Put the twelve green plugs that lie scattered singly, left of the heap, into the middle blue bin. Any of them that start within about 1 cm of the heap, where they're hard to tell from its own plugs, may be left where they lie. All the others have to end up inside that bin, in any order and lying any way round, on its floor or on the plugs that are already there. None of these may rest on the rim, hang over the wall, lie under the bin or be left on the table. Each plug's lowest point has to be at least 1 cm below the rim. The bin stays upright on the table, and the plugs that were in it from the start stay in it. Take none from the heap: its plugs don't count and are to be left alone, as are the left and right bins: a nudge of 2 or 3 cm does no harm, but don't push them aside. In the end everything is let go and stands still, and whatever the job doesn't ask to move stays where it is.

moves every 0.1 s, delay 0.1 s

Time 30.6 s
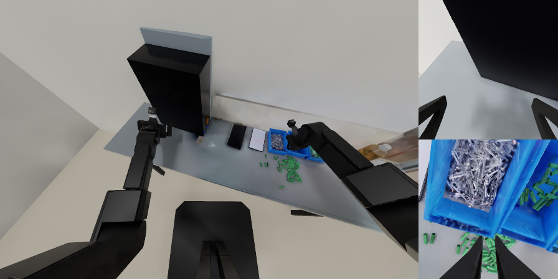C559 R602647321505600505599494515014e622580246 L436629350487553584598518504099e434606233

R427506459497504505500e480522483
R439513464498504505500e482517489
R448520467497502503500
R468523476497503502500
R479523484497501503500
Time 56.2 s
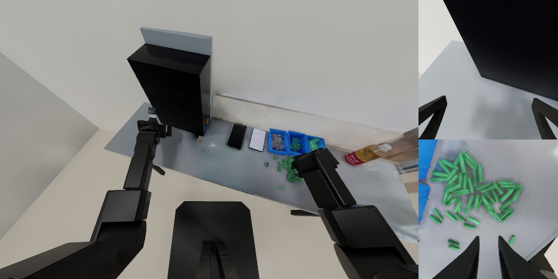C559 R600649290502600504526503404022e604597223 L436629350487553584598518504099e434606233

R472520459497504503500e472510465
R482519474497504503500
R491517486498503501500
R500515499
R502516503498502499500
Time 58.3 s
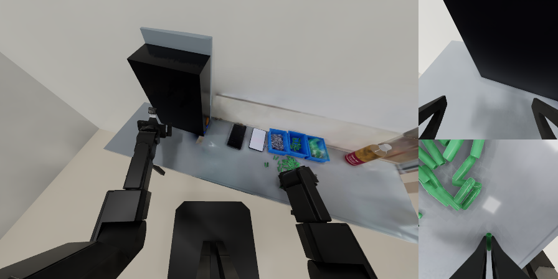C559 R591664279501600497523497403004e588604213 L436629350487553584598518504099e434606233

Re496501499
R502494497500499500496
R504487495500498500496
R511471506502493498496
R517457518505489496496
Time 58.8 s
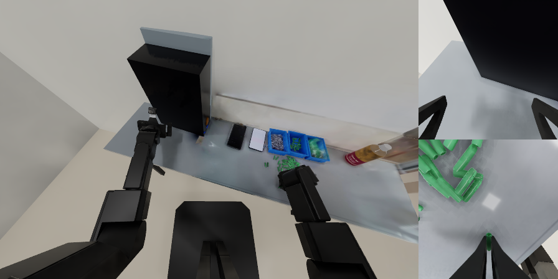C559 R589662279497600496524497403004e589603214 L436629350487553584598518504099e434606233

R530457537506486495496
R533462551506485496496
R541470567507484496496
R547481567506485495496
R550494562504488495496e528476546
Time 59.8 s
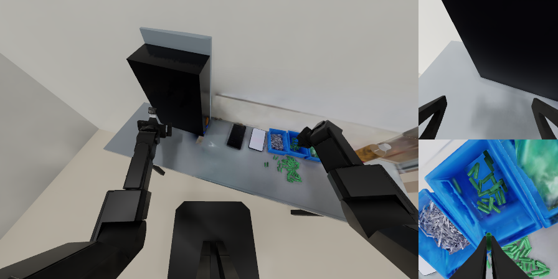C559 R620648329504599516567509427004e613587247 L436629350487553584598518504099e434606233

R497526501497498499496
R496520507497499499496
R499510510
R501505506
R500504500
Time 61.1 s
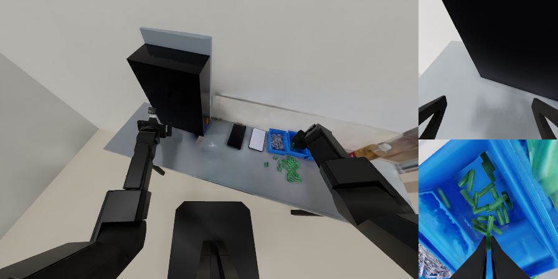C559 R621658331505599512569505428004e610587253 L436629350487553584598518504099e434606233

hold
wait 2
R500499500500500499514
R500499501500500499509
R502489498499497499507
R506478495498495499500
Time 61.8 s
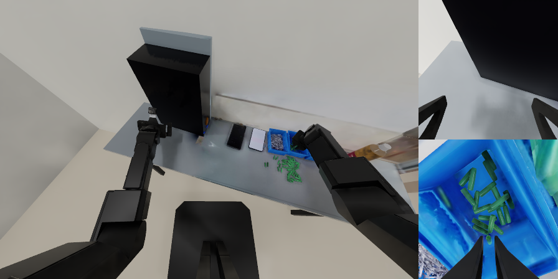C559 R621658331505599511569505428013e611587253 L436629350487553584598518504099e434606233

R497468481498490498500
R492462465497486497500
R473480442496480498500
R458496433496478499500
R453510433495478501500
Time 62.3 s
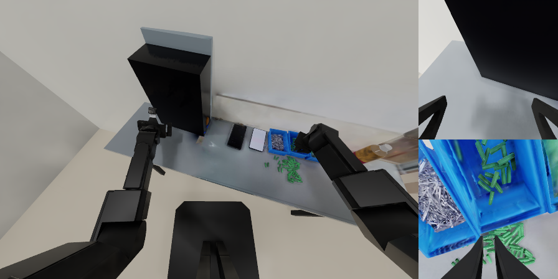C559 R611648318502600506583502444013e617586242 L436629350487553584598518504099e434606233

R458516439495479501500e513493464
R477519461497485501500e511492482
R492521477497488500500
R504518495498496498500
R508518500497500497500
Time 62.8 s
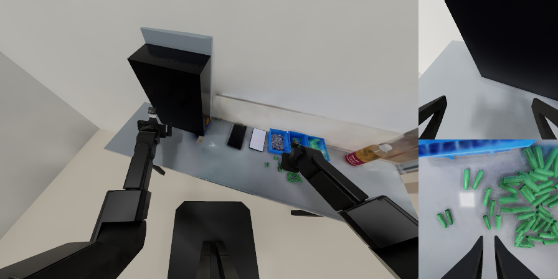C559 R594657299498600502595502469013e619586230 L436629350487553584598518504099e434606233

R508512503498501498500
R503505507
R501502503
R501501499e503497504
Re503497503
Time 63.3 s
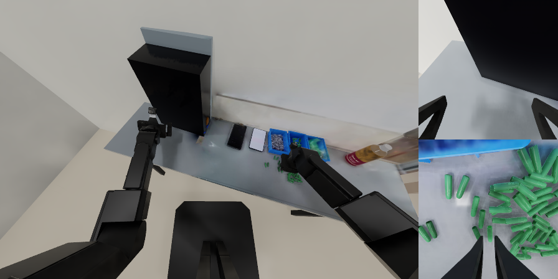C559 R597661300501600499595499469013e619587232 L436629350487553584598518504099e434606233

R502499499
R505497501
R505497501
R505497501
R505497501
R506497501
R506497501
R503498501
R503498501
R503498501
R504498501
R503498501
R503498500
R503498500
R503498500
R505498500
R507498500
R509499500
R510499500
R510499499
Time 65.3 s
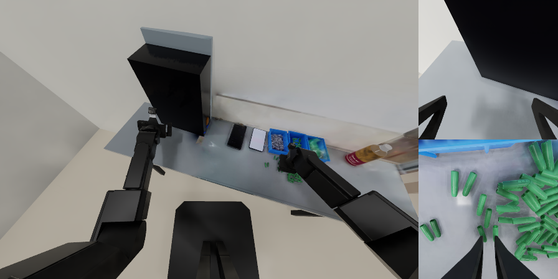C559 R595662299500600499595500470013e619586232 L436629350487553584598518504099e434606233

R509498499
R508498500
R508498500
R507499500
R507498500
R507498500
R507498500
R507498500
R507498500
R506499500
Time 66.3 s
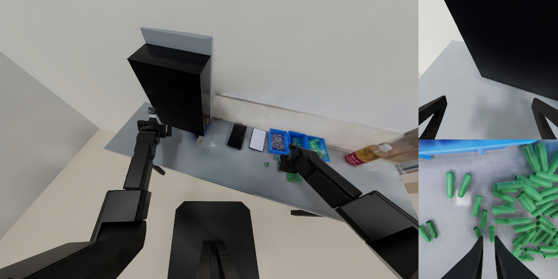C559 R597662300500600499595500469013e619586232 L436629350487553584598518504099e434606233

R503500499
hold
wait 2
R500503499500498500500
R500507498500497500500
R501509497499497500500
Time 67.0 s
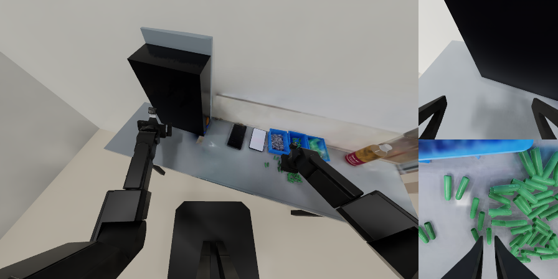C559 R598662300500600500596500471013e620586232 L436629350487553584598518504099e434606233

R500509496499497500500
R499506497
R498505497
R497504498499498500487
R497503498499499500487
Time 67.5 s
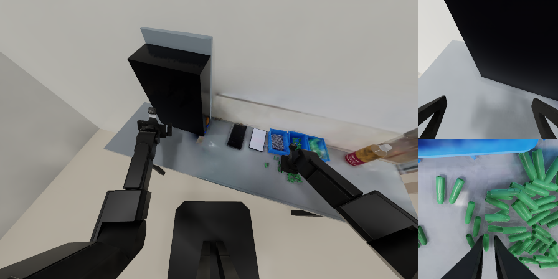C559 R599664300500600500596500473009e620586232 L436629350487553584598518504099e434606233

R497502498
R497502498
R497502498
R497496498499502500496
R497491498498505499496
R498487498501499499496
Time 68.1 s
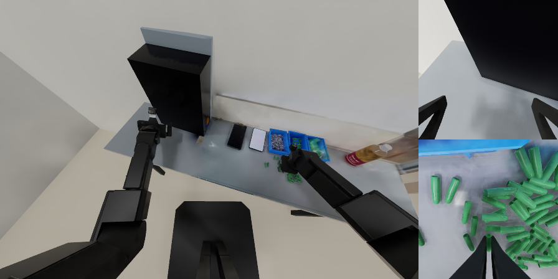C559 R599664299501600498595498470004e620585232 L436629350487553584598518504099e434606233

R499484500505492500496
R511467507508492497496
R518454511509495495496
R533460539513495495496
R545473562516495495496
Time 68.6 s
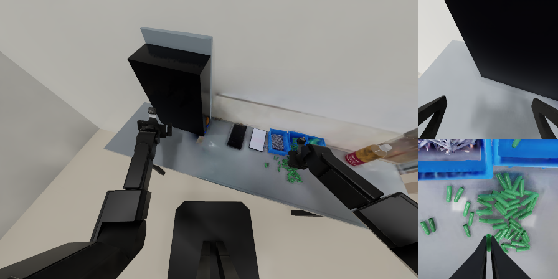C559 R604651304505599509597497478004e625580232 L436629350487553584598518504099e434606233

R551496566514498495496
R552508561512499494496
R536524532506501496496
R521532513502502497496
R501532505
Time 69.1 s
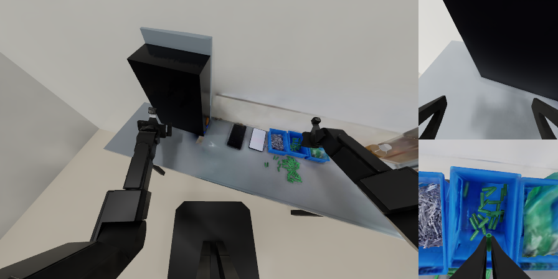C559 R627648332513593533598493482005e627575243 L436629350487553584598518504099e434606233

R492528506497499499496
R493513511
R493507509
R492507502
R490507500
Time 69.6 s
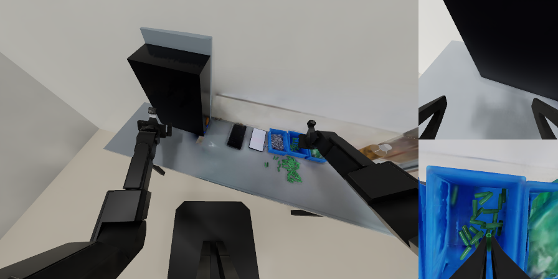C559 R629656334515594532598491482005e624577248 L436629350487553584598518504099e434606233

R489504502
R489504502
R491502502
R495501501
R495501502
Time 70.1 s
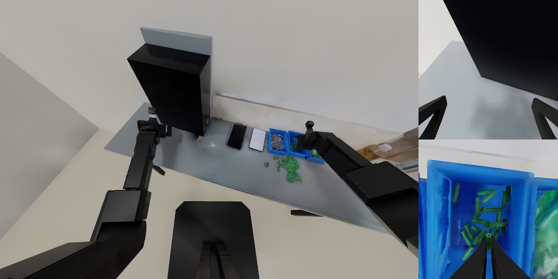C559 R627657334514594531598491482005e623578248 L436629350487553584598518504099e434606233

R495501502
R495501502
R495501501
R495501502
R495501502
R495501501
R495501501
R496501501
R495501501
R495501501500500500519
R496501501500499500519
R498491501499499500516
R503480500498500500500
R492472488496499501500
R483467476494498502500
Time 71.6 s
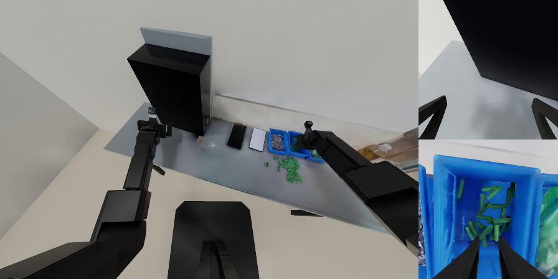C559 R625655333514595527598491483022e623578247 L436629350487553584598518504099e434606233

R467476458493496504500
R455489443490495505500
R442499438489494506500
R441500442491493506500
R447510449491493506500
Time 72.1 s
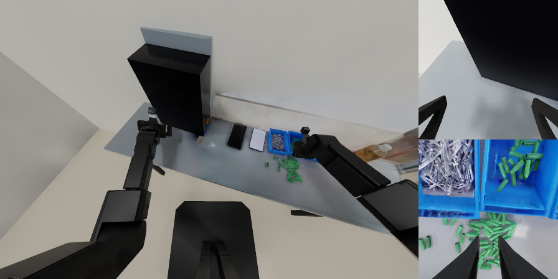C559 R608648312506599512599495486022e627577236 L436629350487553584598518504099e434606233

R453522453491494506500
R471526470493497504500
R480527482495498503500
R493522496496499501500
R502520503497500498500
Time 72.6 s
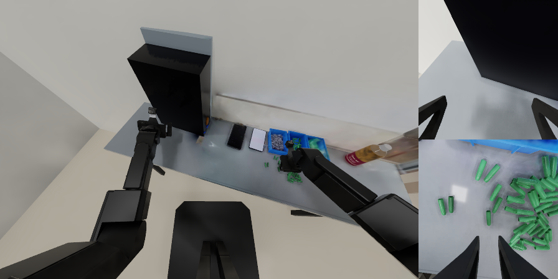C559 R593656298500600501600500493022e624581232 L436629350487553584598518504099e434606233

R502513506
R498505507
R498503502
R497503500
R496501500
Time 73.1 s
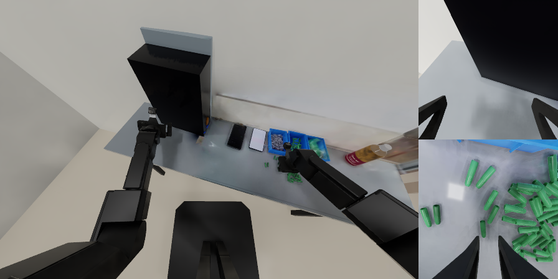C559 R595661299502600499600498493022e622583234 L436629350487553584598518504099e434606233

R495500501
R496500501
R496500501
R496500500
R496500500
R496500500
R496500500
R496500500
R496500500
R496500500
R498500500
hold
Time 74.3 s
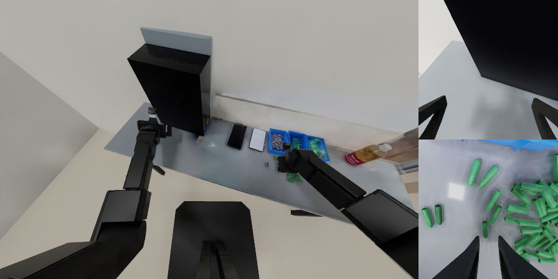C559 R594661299501600499600499493022e622583234 L436629350487553584598518504099e434606233

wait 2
R498504501501497501500
R497509502502494502500
R500510500500496501500
R503508499500498500500
R502503500500499500478
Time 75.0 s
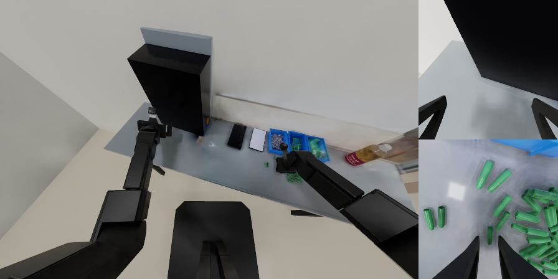C559 R593664300500600502600500500022e622583234 L436629350487553584598518504099e434606233

R501501499499500500478
R502501499499501500490
R502501500
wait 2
R501494499499504499496
R502487499498507498496
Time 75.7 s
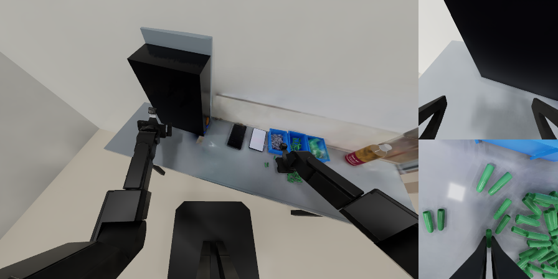C559 R594664300500600501600500499004e622582234 L436629350487553584598518504099e434606233

R505468505502492499496
R510451512506476500496
R536448527507475497496
R555455540506479494496
R558474550506481494496
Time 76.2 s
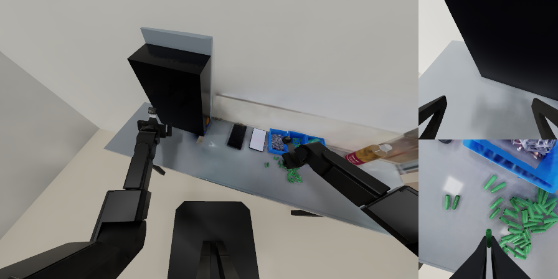C559 R597649305499600505597499526004e629574237 L436629350487553584598518504099e434606233

R564492548504481494496
R562513539501485493496
R557523535501488493496
R537528518499492495496
R518529505498496497496
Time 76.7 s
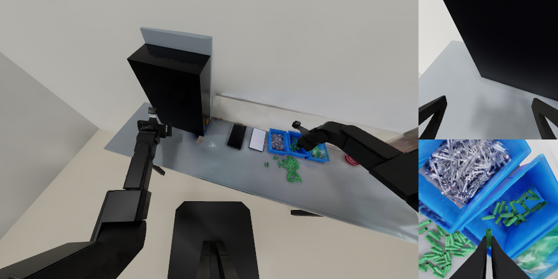C559 R620648328503599515582489557004e632564253 L436629350487553584598518504099e434606233

R505524501498497498496
R506519505498500497496
R506508510
R505504506
R505503500
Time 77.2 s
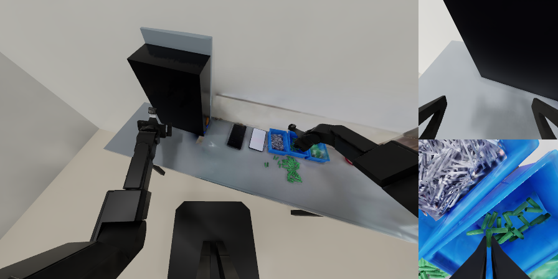C559 R622657331505599514579488560004e627566261 L436629350487553584598518504099e434606233

R504502498
R502500499
hold
hold
R501500500499500499531
R501500500499500499531
